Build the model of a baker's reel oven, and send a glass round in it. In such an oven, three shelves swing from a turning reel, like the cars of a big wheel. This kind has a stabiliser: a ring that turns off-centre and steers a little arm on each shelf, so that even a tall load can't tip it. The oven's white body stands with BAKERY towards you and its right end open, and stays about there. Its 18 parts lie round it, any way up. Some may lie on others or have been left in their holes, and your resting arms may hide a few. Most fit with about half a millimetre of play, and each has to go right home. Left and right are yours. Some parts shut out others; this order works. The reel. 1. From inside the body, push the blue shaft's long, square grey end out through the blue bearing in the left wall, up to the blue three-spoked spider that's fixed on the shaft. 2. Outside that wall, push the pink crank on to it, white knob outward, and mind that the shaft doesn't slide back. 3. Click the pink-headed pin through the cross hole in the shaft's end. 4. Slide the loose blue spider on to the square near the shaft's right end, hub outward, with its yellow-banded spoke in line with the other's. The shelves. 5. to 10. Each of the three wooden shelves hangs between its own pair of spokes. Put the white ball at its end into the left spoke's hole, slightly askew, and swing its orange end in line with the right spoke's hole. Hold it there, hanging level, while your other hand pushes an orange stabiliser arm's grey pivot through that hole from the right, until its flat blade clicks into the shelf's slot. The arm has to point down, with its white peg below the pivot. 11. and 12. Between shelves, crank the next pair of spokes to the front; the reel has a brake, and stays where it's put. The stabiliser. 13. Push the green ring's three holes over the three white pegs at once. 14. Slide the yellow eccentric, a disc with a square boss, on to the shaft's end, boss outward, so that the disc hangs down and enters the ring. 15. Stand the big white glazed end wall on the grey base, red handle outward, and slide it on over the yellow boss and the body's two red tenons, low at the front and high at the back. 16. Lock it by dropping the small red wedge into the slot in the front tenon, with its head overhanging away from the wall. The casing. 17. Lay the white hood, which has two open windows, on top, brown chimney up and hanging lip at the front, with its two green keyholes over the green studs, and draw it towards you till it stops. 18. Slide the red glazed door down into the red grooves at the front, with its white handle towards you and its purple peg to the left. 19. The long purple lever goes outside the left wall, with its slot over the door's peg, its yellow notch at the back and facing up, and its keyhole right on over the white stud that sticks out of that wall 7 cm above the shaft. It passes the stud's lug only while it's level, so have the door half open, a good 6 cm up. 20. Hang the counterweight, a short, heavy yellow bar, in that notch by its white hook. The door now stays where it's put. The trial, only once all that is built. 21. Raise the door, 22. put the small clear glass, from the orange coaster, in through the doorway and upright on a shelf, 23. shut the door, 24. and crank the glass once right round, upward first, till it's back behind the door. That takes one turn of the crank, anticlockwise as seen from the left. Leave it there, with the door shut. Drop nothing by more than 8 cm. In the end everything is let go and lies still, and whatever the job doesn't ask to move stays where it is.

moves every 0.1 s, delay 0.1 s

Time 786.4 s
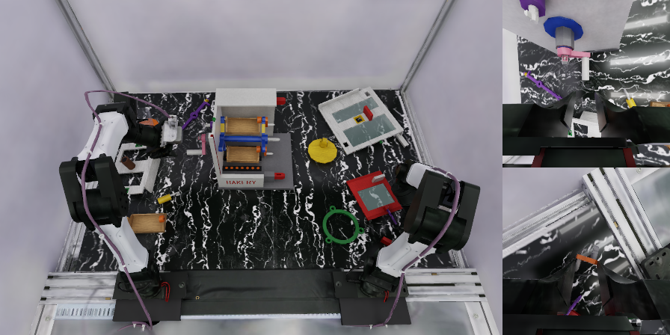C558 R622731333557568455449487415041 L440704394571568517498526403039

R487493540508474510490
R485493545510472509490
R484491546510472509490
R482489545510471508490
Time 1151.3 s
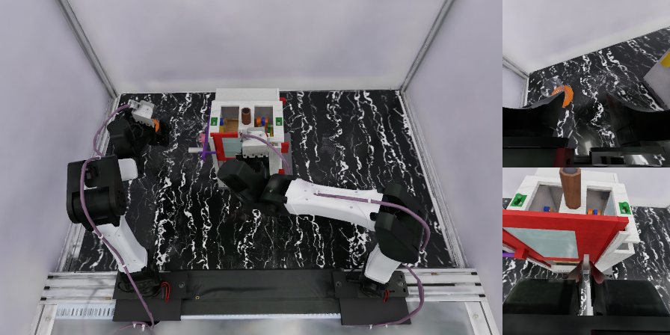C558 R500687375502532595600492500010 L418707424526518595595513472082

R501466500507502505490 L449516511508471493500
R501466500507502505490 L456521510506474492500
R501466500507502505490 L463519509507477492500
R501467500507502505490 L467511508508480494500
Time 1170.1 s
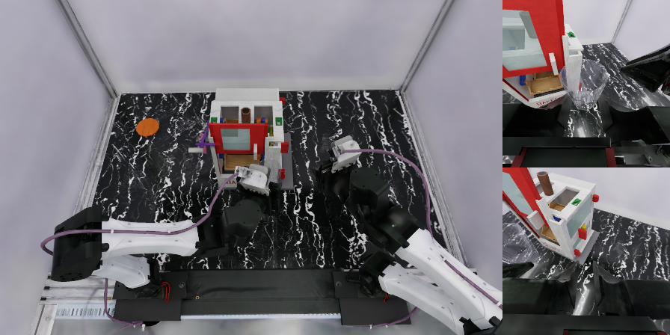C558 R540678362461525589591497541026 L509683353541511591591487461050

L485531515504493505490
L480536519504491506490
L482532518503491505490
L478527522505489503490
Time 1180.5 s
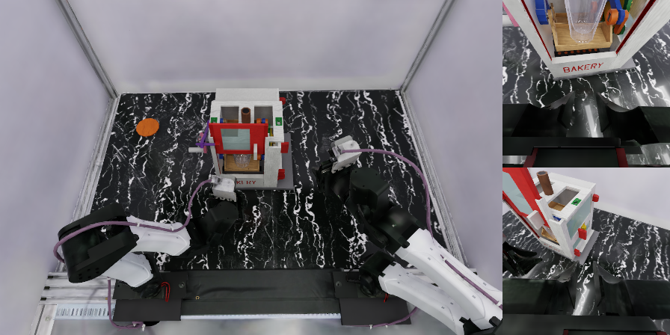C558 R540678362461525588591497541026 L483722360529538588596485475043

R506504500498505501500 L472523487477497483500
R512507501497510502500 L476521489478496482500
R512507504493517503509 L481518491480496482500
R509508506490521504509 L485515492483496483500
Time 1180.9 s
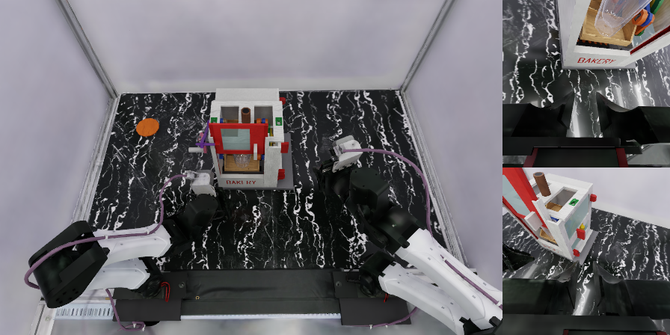C558 R542678363464525590593498537027 L475724359532547582592462486043

R500504507488524503506 L488513494484496483500
R493502508488525503500 L488511496486496483500
R483498507491525501500 L487506500487494481500
R477495506494524500500 L486503503487494479500
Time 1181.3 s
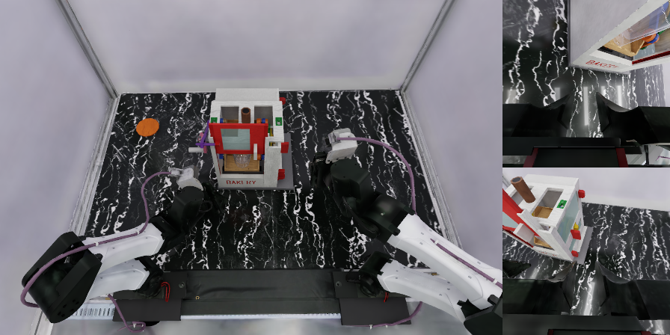C558 R539678366480534592598504520035 L471724361535550579584445498043

R485498503497519499500 L491504500490496484500
R484496500500515499500 L492503501491496484500
R483496498502513498500 L493501502493497485500
R479494497502510497500 L492500503494496486500
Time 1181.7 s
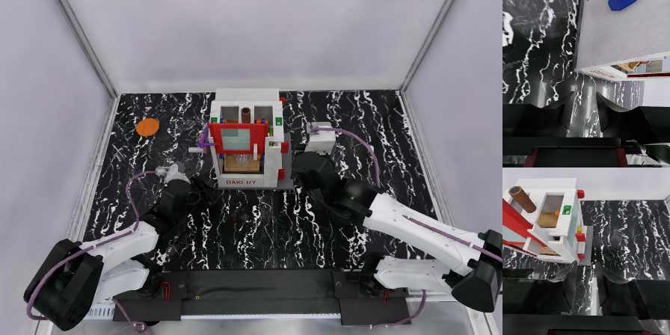C558 R530676368493537593600505506035 L467723364537550578573432509043

R470496495503507496500 L486497509495494485500
R472499494503507496500 L488495511497494484500
R475498493504507496500 L488494512498495485500
R471499491505506495500 L487491515499495484500
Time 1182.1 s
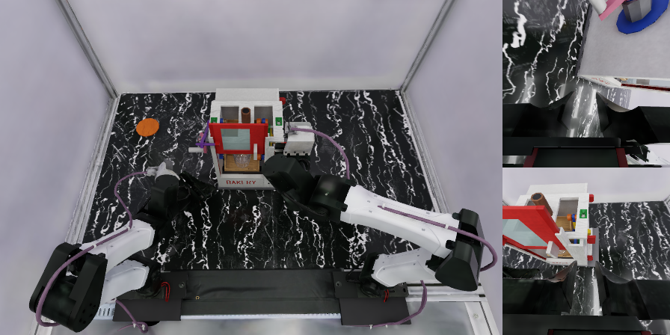C558 R517674367496535593600504502035 L462722368536550579562424519043

R470500489506506495500 L488488516500496483500
R476499490506505495500 L490487515501496484500
R476500488506505495500 L492479519503498481500
R477500487507506495500 L493471523505499476500
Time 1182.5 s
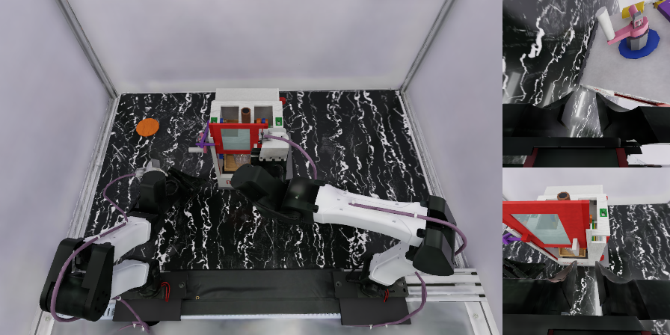C558 R505674364498532595600503501035 L456721372536548580550418527043

R483499489506505495500 L488466528506500473500
R492502491504503495500 L486464530508501471500
R506503495503503494500 L494469521508503478500
R510500497503503495500 L495474518508504481500
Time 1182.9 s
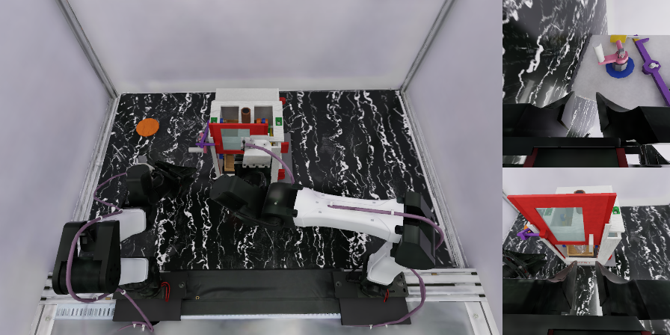C558 R497675362499529596600503501035 L449716380540539583527409530043

R510500497502503495500 L494477516508504484500
R509500497502502495500 L490481518507503485500
R509501497502502495500 L491485513506502489500
R508501497502502496500 L495489509506504490500
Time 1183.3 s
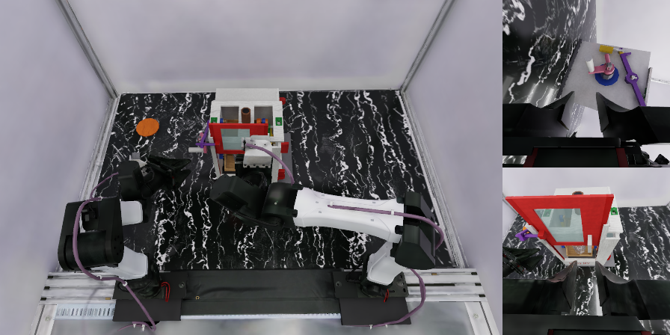C558 R498674362500528596600502499035 L446714385545531584512405529043

R506501497501501496500 L498491507506504492500
R504502497500500497500 L496496507504504493500
R503502498 L496497506504503494500
R502502499 L497495506504503494500
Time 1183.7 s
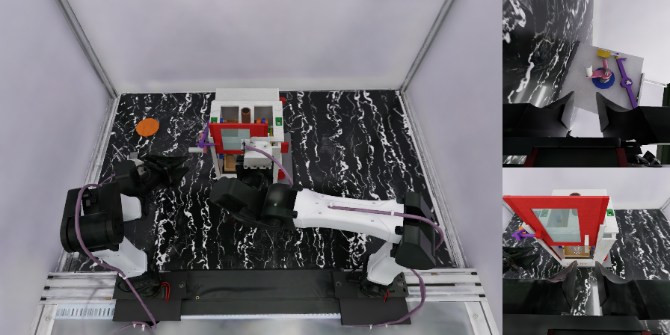C558 R499674362502526596600499498035 L444714387548528583505404529043

R501502499 L497496506504503494500
L496497505503503495500
L497497504504503496500
L498495502504502497500
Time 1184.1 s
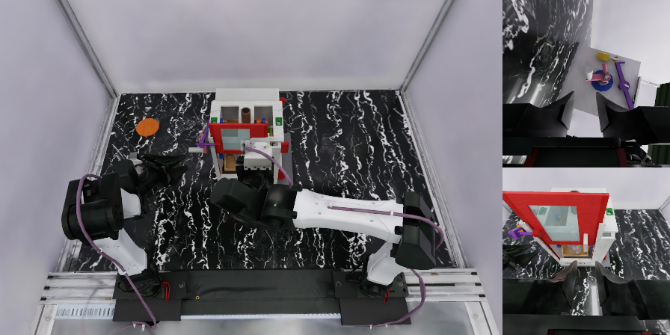C558 R500675361502527596600498498035 L442716389550526583500404530043

L500494501504502498500
L501494500504502499500
L500494500504502500500
L500495500504502500500
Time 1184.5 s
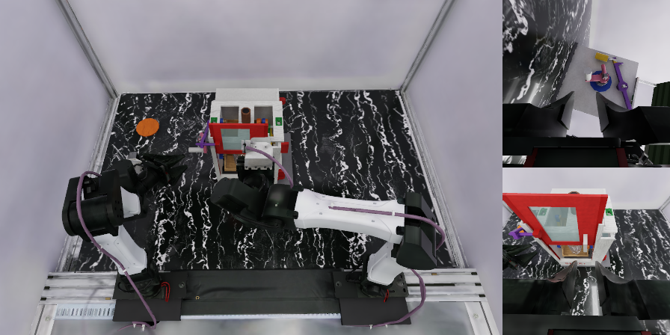C558 R500674361502526596600498498035 L442715390550524583498404529043

L500496499503502500500
L500497499503501500500
hold
hold
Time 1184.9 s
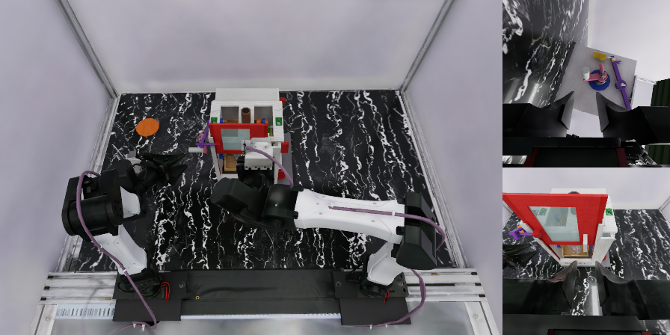C558 R500674361502526596600498498035 L442714390551522583498404526043

hold
hold
L500502499
L500503499
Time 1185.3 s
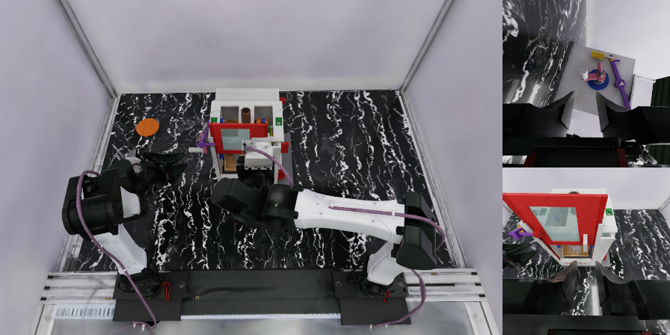C558 R500674361502526596600498498035 L442714390552521583498403525043

L500503499
L500503499
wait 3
R495501512500499502500
R492502522501498503500
R491503528501497504500
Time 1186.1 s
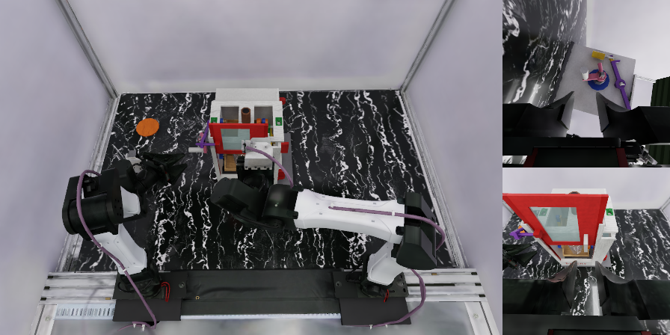C558 R499675362501526596600500499035 L442714390552521583498403525043

R495504530500498502500
R497504526
R498504521500499499500
R498507518
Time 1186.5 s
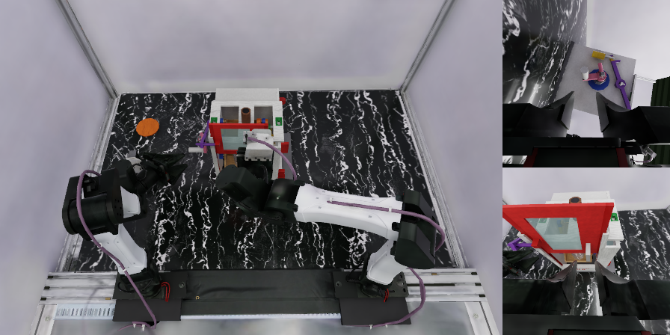C558 R499675368500526597600503499035 L442714390552521583498403525043

R499508516
R499508514
R500510513499500497500
R500511513498501497500
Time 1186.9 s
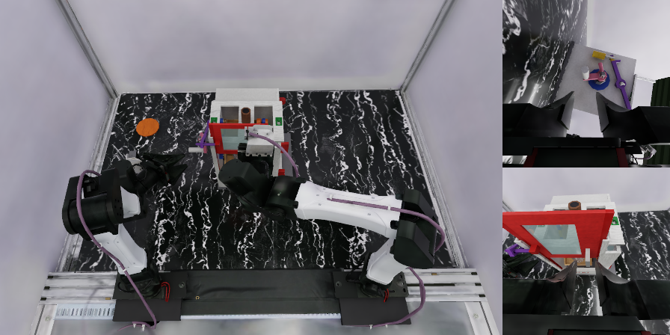C558 R499675371500525597600503500035 L442714390552521583498403526043

R501512514498501497500
R501512514498501496500
R500510511499500497500
R499508509
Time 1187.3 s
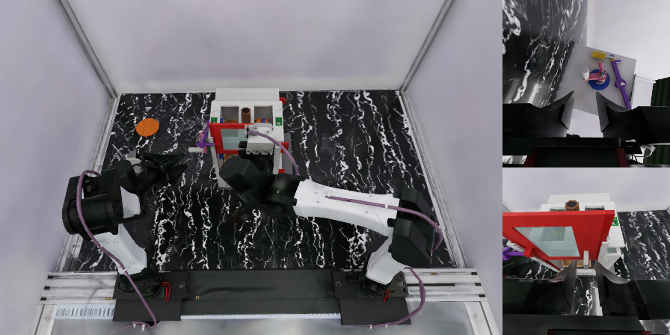C558 R500677373501526597600502498035 L442714390552521583498403526043

R498508507
R499507507
R499507507
R499507507
